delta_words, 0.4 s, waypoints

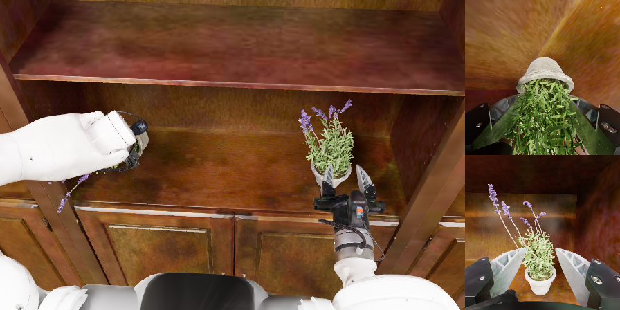R 252 729 605, 6 -12 99, 100 0 -6, 58. L -294 827 779, -13 74 65, 56 60 -57, 58. Camera 885, 0 74 67, 100 0 0

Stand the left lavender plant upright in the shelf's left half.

R down 1 near 1 tipaway 0 open 1 L right 0 tipaway 0 close 58
